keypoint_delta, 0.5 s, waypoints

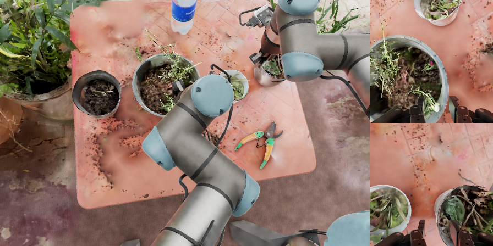R 313 725 403, 15 99 8, 83 -17 53, 42. L 46 725 238, -13 96 23, 42 27 -87, 41. Camera 893, 8 96 25, 100 -8 0

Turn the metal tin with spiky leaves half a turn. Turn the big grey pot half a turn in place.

R504500496505499508500499498 L513503482501502505500495513
